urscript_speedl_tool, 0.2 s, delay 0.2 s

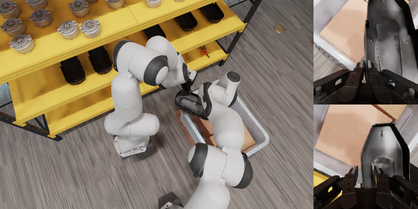R 355 1097 452, -6 100 1, -51 -2 -86, 32. L 220 1116 536, 40 89 -24, -44 -4 -90, 5. Camera 1167, 0 93 37, 100 0 0

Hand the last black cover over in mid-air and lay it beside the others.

speedl(in_tool([0.021, 0.036, -0.062, 0.00, 0.00, 0.00]), a=5) # right
rq_move(159) # right
speedl(in_tool([-0.005, -0.060, -0.028, 0.14, 0.00, -0.16]), a=5) # left
rq_move(254) # left
